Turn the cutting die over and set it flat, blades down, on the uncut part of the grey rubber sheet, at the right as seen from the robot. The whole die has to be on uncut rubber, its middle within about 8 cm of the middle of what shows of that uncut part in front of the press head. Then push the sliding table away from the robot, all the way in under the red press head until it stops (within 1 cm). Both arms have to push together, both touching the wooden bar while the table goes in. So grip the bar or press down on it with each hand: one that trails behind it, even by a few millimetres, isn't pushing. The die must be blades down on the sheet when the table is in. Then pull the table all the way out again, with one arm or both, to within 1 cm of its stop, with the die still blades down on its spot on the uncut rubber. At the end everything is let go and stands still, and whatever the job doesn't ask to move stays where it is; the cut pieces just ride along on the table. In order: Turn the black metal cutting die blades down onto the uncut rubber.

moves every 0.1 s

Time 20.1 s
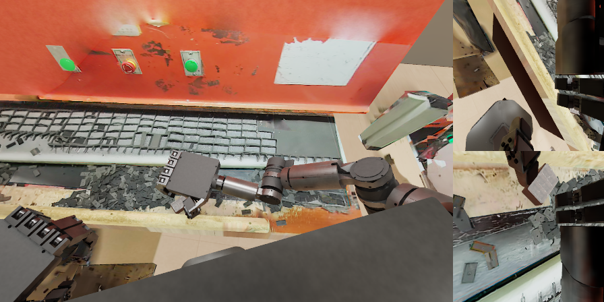C554 R464668324494600503547506412058e575601305 L412633270490599510484489598072e431619207 E486554

hold
hold
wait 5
R501501501499499500492
R500500502498498499492
R500500503498498499500
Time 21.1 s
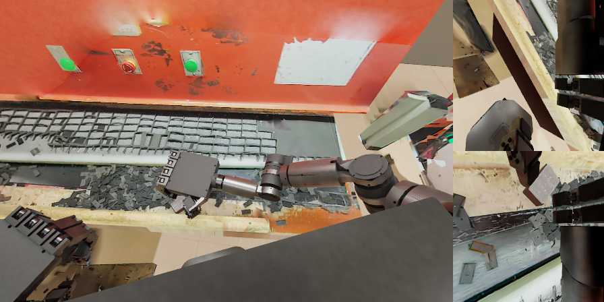C554 R464669324495600501549503413051e574599306 L412633270490599510484489598072e431619207 E486554

R499500503498499499500
R499500503498499499500
R499499502498498499500
R500501502
R500502502
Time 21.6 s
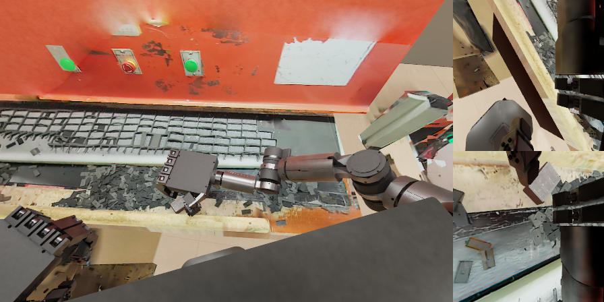C554 R463669325496600497551500414051e572597307 L412633270490599510484489598072e431619207 E486554

R500502502
R500502501
R500502501
hold
hold
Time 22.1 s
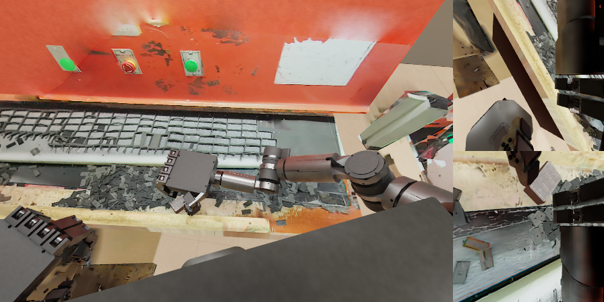C554 R463670325496600497551499414051e571597306 L412633270490599510484489598072e431619207 E486554

hold
hold
R500500500501500500478
R500500500501500500478
R501500501500500500492
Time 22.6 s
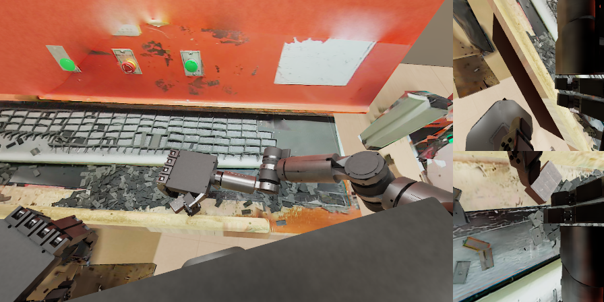C554 R463670325496600498551500414033e572598306 L412633270490599510484489598072e431619207 E486554

hold
hold
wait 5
R505499500
R510498499500501500500
R513498499
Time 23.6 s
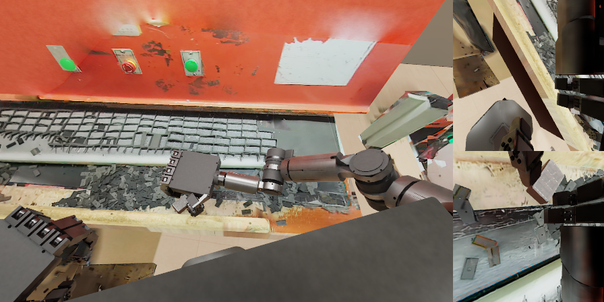C554 R466670325497600499551501414032e575598307 L412633270490599510484489598072e431619207 E486554

R513499499500501500500
R513498500500502500500
R510499500
R510499501499503500500
R512499502500506500500
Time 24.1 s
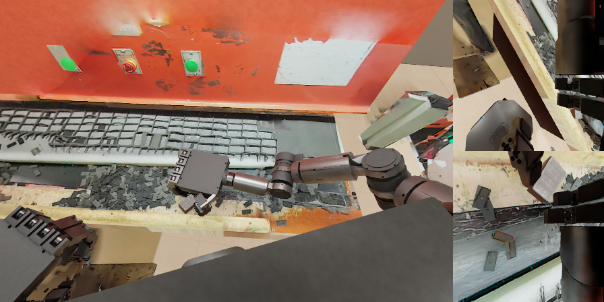C554 R472669325497600499547501411032e584600309 L412633270490599510484489598072e431619207 E486554

R514499502500507501500
R515500501499506501500
R509500500499503500500
R509500501500505500500
R511500503500508500500
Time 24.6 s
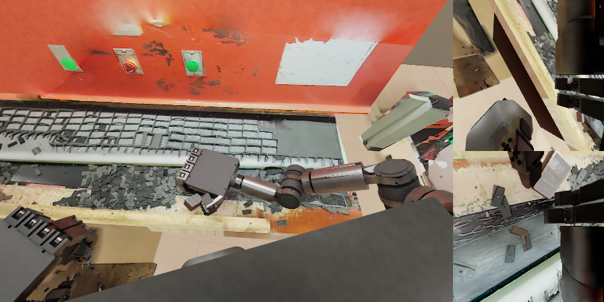C554 R478669326496600500537502407032e592605305 L412633270490599510484489598072e431619207 E486554

R514501502499509500500
R514500502500509500500
R509500501499506501500
R508500501499506501500
R510500503500508500500
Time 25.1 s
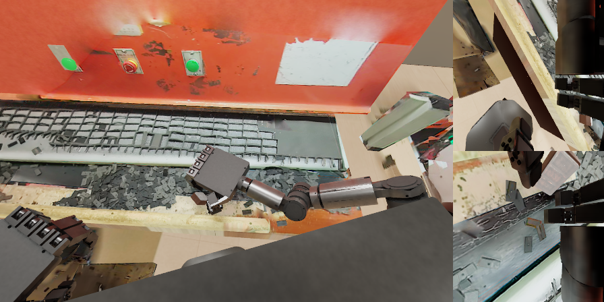C554 R485670328497600501523502403032e597611299 L412633270490599510484489598072e431619207 E486554

R510500502499508500500
R509500503499507501500
R507500502499505501500
R507499502500506500500e503508486
R506499502500507500500e502508485
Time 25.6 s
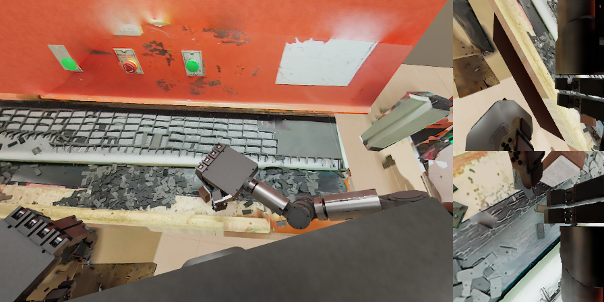C554 R490670331498600502510502400030e600615293 L412633270490599510484489598072e431619207 E486554

R500500500500500500500
R500500500500500500500
R502499502
hold
hold
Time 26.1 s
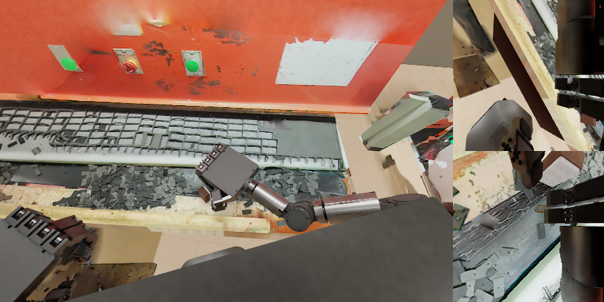C554 R490670331497600502509502400030e599616292 L412633270490599510484489598072e431619207 E486554

hold
R500498500501499498535
R499496499502498496535
R496493498504497491512
R495491497507495486500
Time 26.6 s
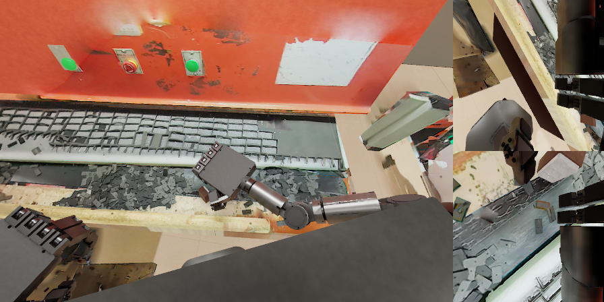C554 R490669332509599508512507401065e598616292 L412633270490599510484489598072e431619207 E486554

R492489495507493486500
R492490495507493486500
R491491495507494486500
R491492495506494486500
R492494495505494488500
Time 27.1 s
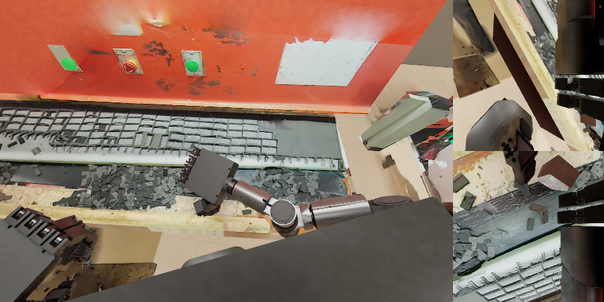C554 R487666330534591522526513404065e589615291 L412633270490599510484489598072e431619207 E486554

R493495497504495491500
R494496498504496492500
R495496498504497493500
R496497498504497494500
R496498498503497494500
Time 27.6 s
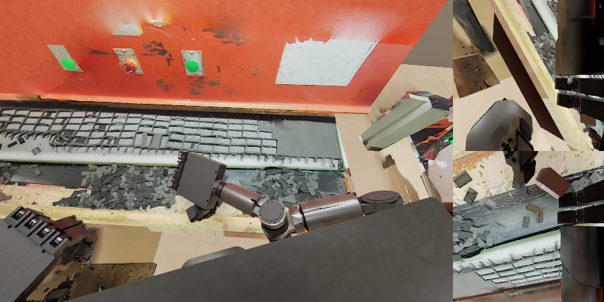C554 R485664328545584530534515407065e583613293 L412633270490599510484489598072e431619207 E486554

R496498498502497495500
R496497499503497496500
R497498499503498495500
R497498499502498495500
R497498499501498498500
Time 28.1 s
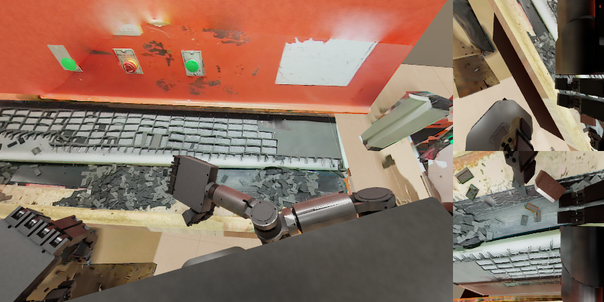C554 R483664328550579535538516409065e578611293 L412633270490599510484489598072e431619207 E486554

R498498499502498497500
R498499499502498496500
R496499499502498496500
R497499500503497496500
R497499499503497496500
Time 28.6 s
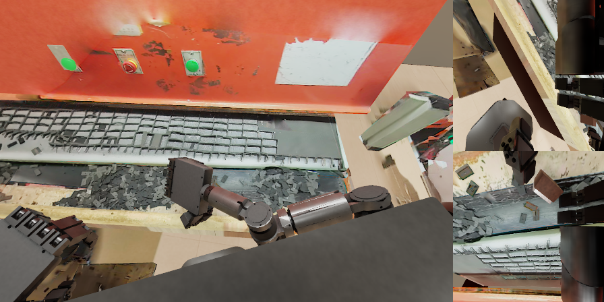C554 R482664328554574539542516411065e575610293 L412633270490599510484489598072e431619207 E486554

R497499499502498495500
R497499499502498495500e490492504
R497498499502498497500
R498498500
hold
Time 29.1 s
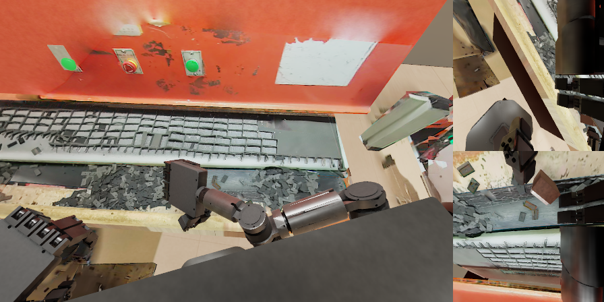C554 R481664327558570542545516412065e572608294 L412633270490599510484489598072e431619207 E486554

hold
hold
R499499500500499500460
R499499501500499500460
R499500501500500500486
hold
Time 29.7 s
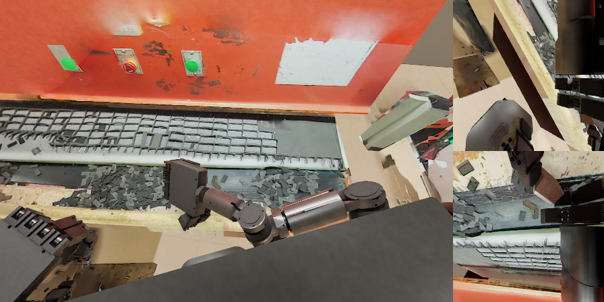C554 R481664328558570542545516412028e572607294 L412633270490599510484489598072e431619207 E486554

hold
hold
hold
R502490501498503502500e503499502
R508468503495509507500e508500506
R515452505493513510500e512500508
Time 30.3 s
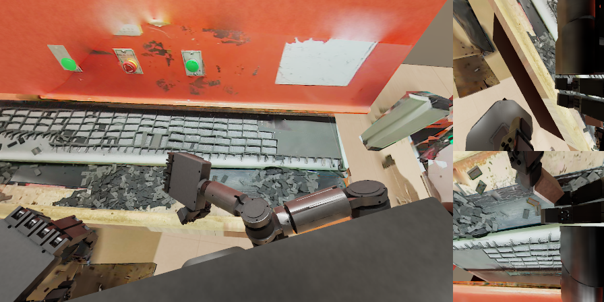C554 R483655328556576533536514408028e573607295 L412633270490599510484489598072e431619207 E486554

R515462505494510507500e510500506
R506484502498503503500e504500503
R501496500
hold
hold
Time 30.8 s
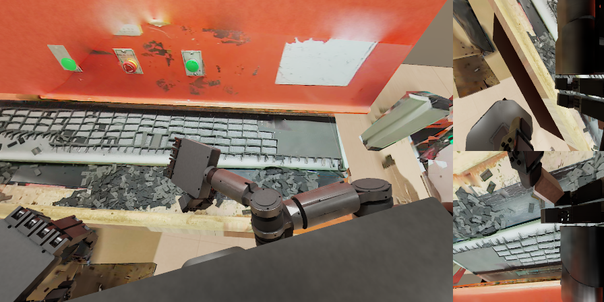C554 R486648329554579527529512405028e576608297 L412633270490599510484489598072e431619207 E486554

hold
R505499503500501502500
R511499505499503504500
R511500505499503503500
R510500505500502503500
R512500506500502504500
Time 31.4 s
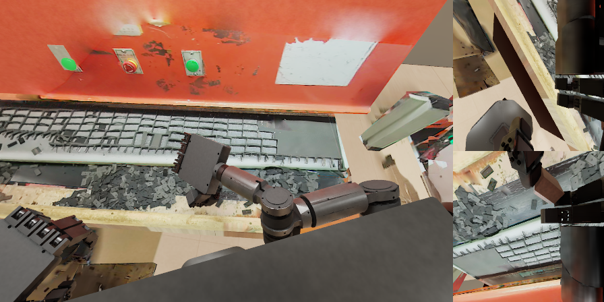C554 R491648332551582525525514404028e581610297 L412633270490599510484489598072e431619207 E486554

R514500507499502504500
R514500506499503504500
R513500506499503504500
R508501504
R509500504500502502500
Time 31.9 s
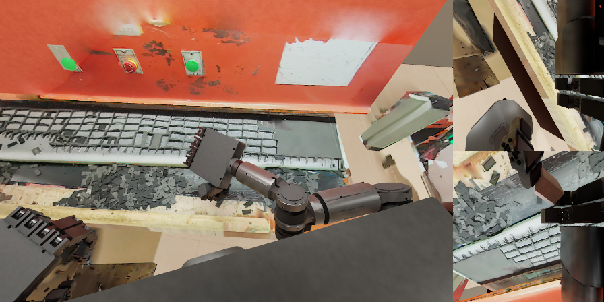C554 R497648335546586522520514403028e589612297 L412633270490599510484489598072e431619207 E486554

R511499505500502504500
R513500506499502504500
R514501507499503504500
R514500507500503504500
R513500506500502504500
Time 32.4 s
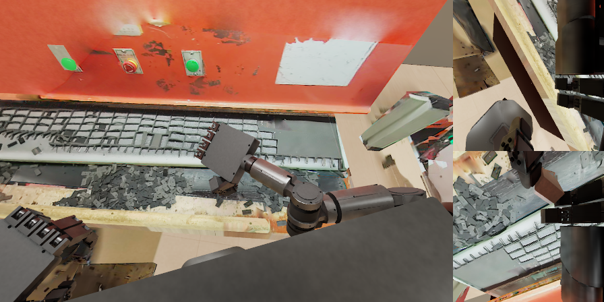C554 R504648338540589520514515402028e597614295 L412633270490599509484489598072e431619207 E486554

R513500506499502504500
R510500504499502502500
R509500504500502503500
R511500506500503504500
R514501507500503503500
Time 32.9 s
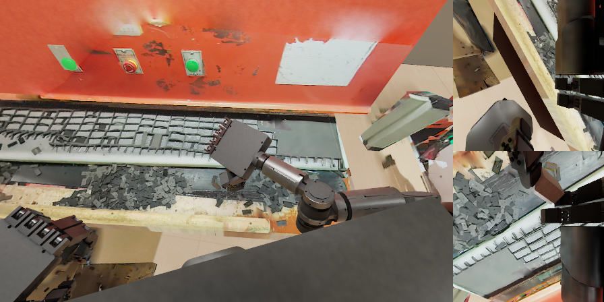C554 R509648341535592518509515402028e605615293 L412633270490599509484489598072e431619207 E486554

R514500506499502504500
R514500506499502504500
R514501507500503504500
R513501506500503504500
R510500504499502502500
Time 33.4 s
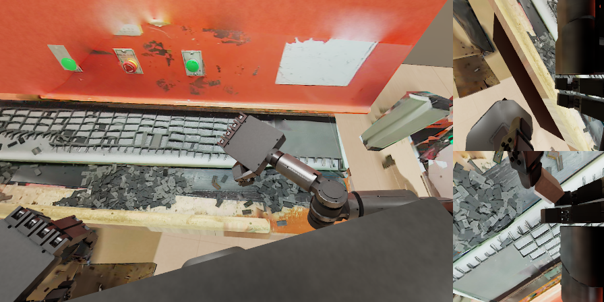C554 R516648344529595515504515401028e613615290 L412633270490599509484489598072e431619207 E486554

R510500504499502503500
R511500506500502504500
R514502507500503503500
R514501506499503504500
R514501506499502504500
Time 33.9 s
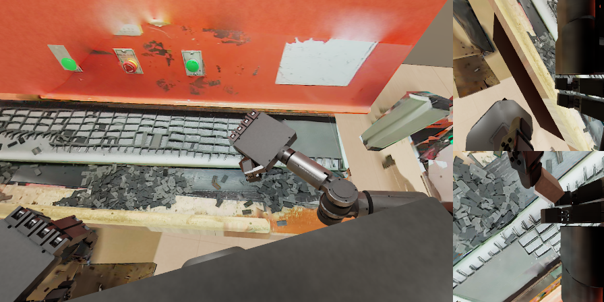C554 R521647346521597513499514401028e619614288 L412633270490599509484489598072e431619207 E486554

R514501507500503504500
R514501507500503504500
R509501504
R509500504500502502500
R511500505499502504500
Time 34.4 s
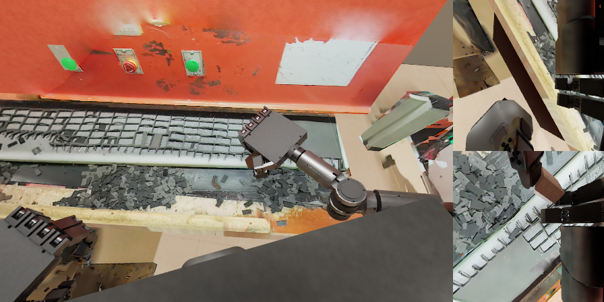C554 R527648349515598512494513401028e625613285 L412633270490599509484489598072e431619207 E486554

R514501507499503504500
R514502507500503504500
R514502506500503504500
R515501506500503503500
R514501507500502503500
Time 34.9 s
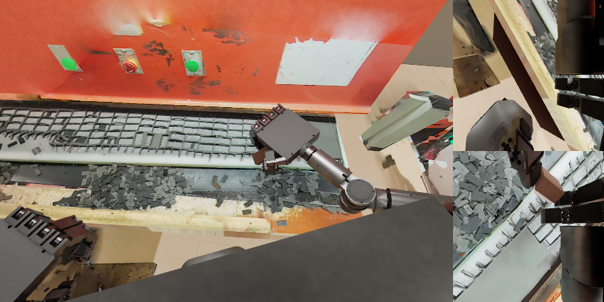C554 R534648352508599511488512401028e630612282 L412633270490599509484489598072e431619207 E486554

R509501504
R509501505500502502500
R511501505499503504500
R514501506499503504500
R514501507500502504500
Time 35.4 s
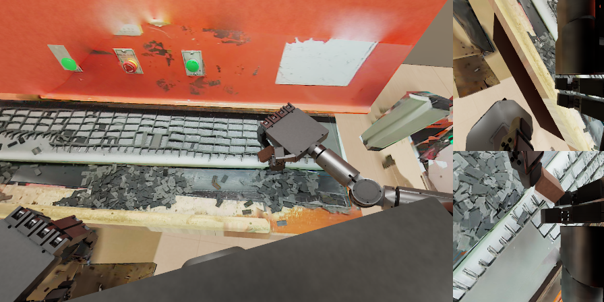C554 R539649355501600509484509402028e635609281 L412633270490599509484489598072e431619207 E486554

R514502507500502504500
R514502506500503503500
R513501507500503504500
R508501504499502503500
R509501504500502502500
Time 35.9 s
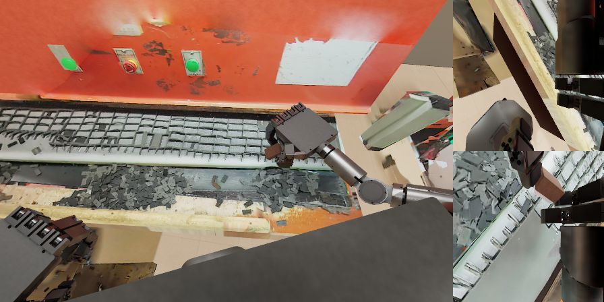C554 R545650358496599509479508403028e639606281 L412633270490599509484489598072e431619207 E486554

R511501505500502503500
R513502506499502504500
R514502507499503504500
R514502507500503503500
R513502506500502504500
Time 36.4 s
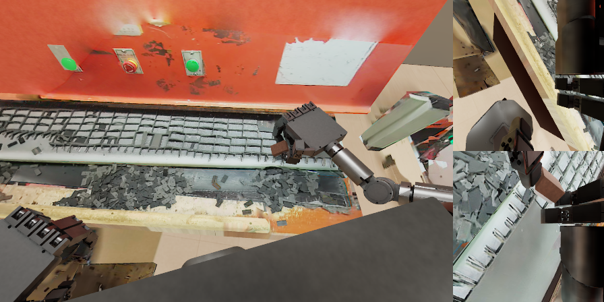C554 R551651360488599508474505404028e642604280 L412633270490599509484489598072e431619207 E486554

R513502506500503504500
R509501504
R508501503499501502500
R511502505499502504500
R513502507500503504500
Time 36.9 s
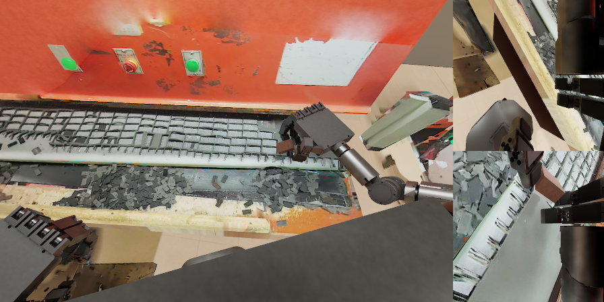C554 R557652363482598508470502405028e644602280 L412633270490599509484489598072e431619207 E486554

R513502506500503504500
R513502506500502504500
R513502506499502504500
R513503506499503504500
R508501504
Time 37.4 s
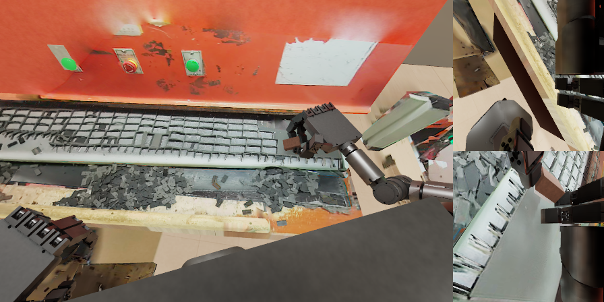C554 R563653366475596508465499406028e645600280 L412633270490599509484489598072e431619207 E486554

R508501503500502502500
R511501505500502504500
R512502506499502504500
R512503506499503503500
R511502505500502504500
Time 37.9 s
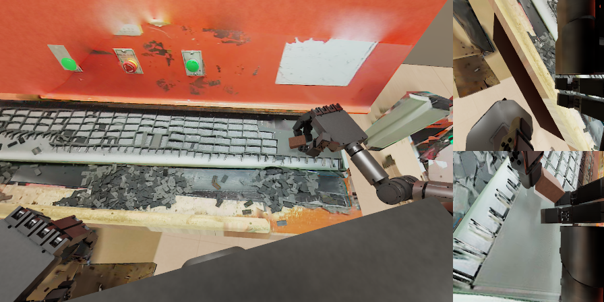C554 R569654369469595508462496408028e646600280 L412633270490599509484489598072e431619207 E486554

R510502505500502504500
R510502505500502502500
R508501504500502502500
R506501503500501502500
R505501502499501502500
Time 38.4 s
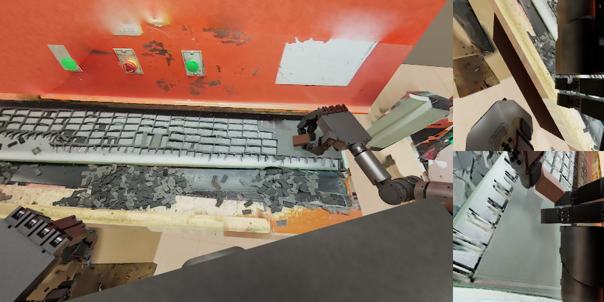C554 R573655371465593509460494409028e646600280 L412633270490599509484489598072e431619207 E486554

R506501503499501502500
R506500503500501502500
R506500503500501502500
R504501502
R504501502500501501500
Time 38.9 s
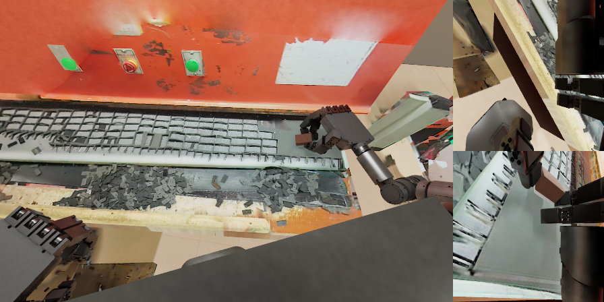C554 R575655372462592509458492409028e646599280 L412633270490599509484489598072e431619207 E486554

R504500502
R503500501500501501500
R503500501
R502500501500501501500
R502500502
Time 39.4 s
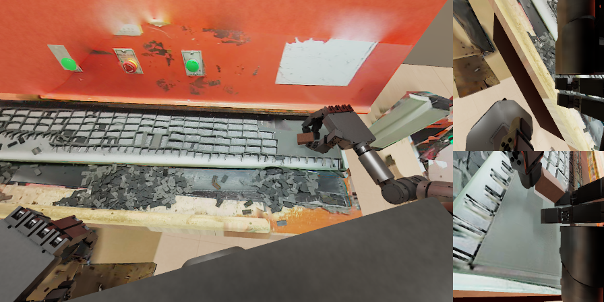C554 R577656373461592510457492410028e646599281 L412633270490599509484489598072e431619207 E486554

R502500501
R503500501500501501500
R502500501
R502500501499500501500
R503499501
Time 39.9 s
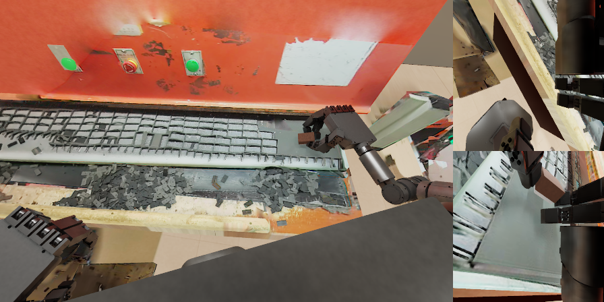C554 R578656373459591510457490410028e646599280 L412633270490599509484489598072e431619207 E486554

R503500501500501501500
R502500501
R502500501
R502500501
R501500501500500501500
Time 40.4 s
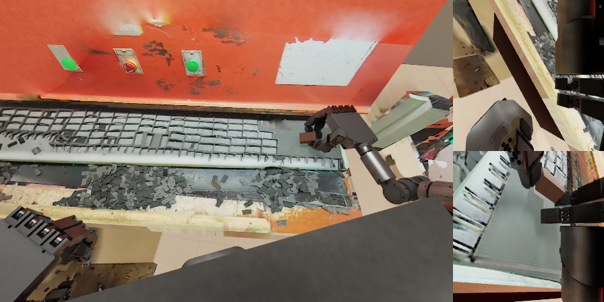C554 R579656374459591510456490411028e646599281 L412633270490599509484489598072e431619207 E486554

hold
hold
hold
hold
R501503499e498501500
R501510499e495504501
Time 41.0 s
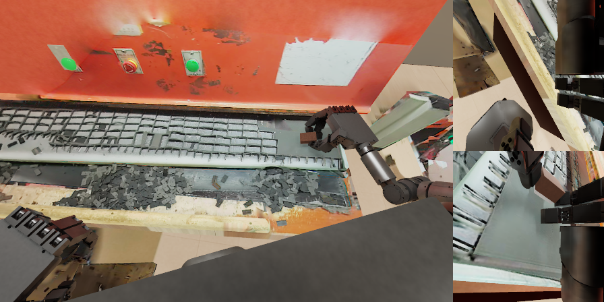C554 R580657374458590510456490411028e646600281 L412633270490599509484489598072e431619207 E486554

R500511499e494505501
R499506499e497502500
hold
hold
hold
hold
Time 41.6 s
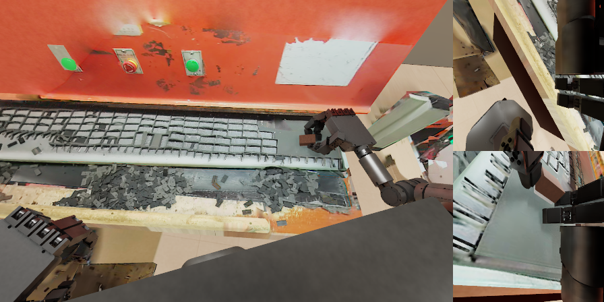C554 R580659374458590510456490411028e644601281 L412633270490599509484489598072e431619207 E486554

R500499500500500500540
R500498500500500500540
R501496499500500500520
R501494499
R500484499
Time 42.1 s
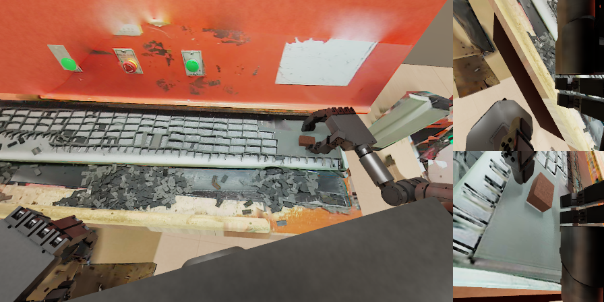C554 R579657374458590511456490411072e645600280 L412633270490599509484489598072e431619207 E486554

R499475498
R491466489
R482461480
R473464471
R469467467
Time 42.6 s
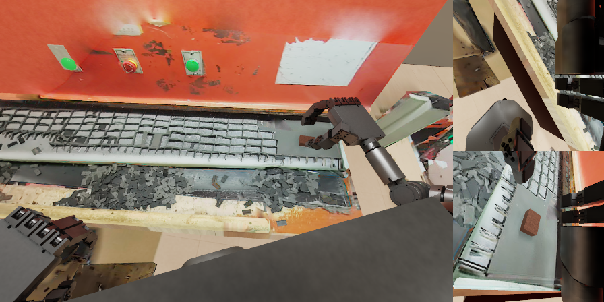C554 R571639364459591511456491411071e651596275 L412633270490599509484489598072e431619207 E486554

R470471469
R472474472
R484486484
R495496495
hold
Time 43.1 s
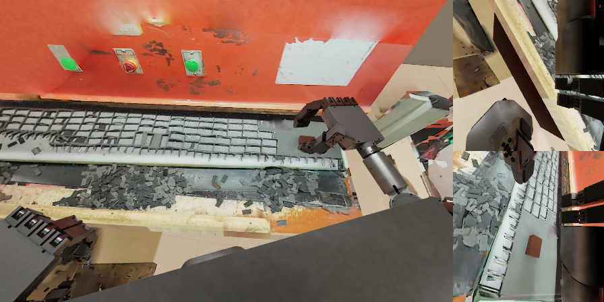C554 R561631355457590510457490411071e650598271 L412633270490599509484489598072e431619207 E486554

hold
hold
R498503499e498502500
R491512494498501498500e492508501
R481523486497501497500e484517502
R470531477496500496500e476524502
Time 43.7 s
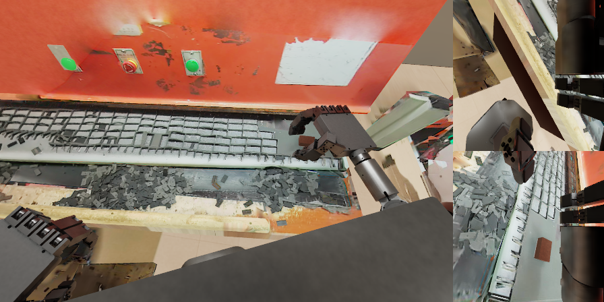C554 R556639351461592508455489412071e645603271 L412633270490599509484489598072e431619207 E486554

R461537469495500494500e468528502
R452536460495499493500e460531502
R446531453496497491500e455529501
R442526447497495490500e449527499
R441517444499493490500e447522498
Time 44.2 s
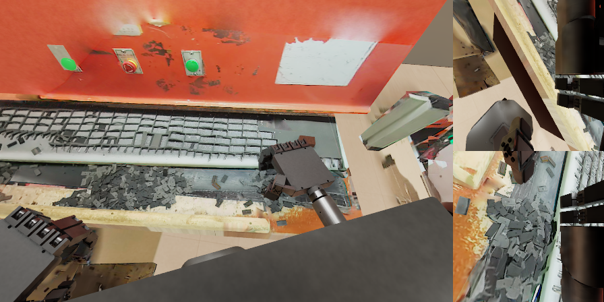C554 R531656328479598501457491410071e623618272 L412633270490599509484489598072e431619207 E486554

R447507445501492489500e449516497
R451499446502492490500e449512496
R458493452503493491500e454507495
R467489461504494492500e461504495
R477489471504495495500e472501496
